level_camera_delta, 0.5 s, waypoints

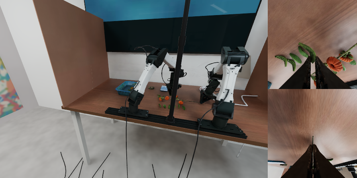R 553 438 778, -31 95 5, -16 0 -99, 1. L 332 409 864, 1 100 1, 60 0 -80, 13. Camera 459, 0 38 92, 100 0 0

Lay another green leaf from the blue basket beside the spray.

R500500500500500500499 L502518491497502503517
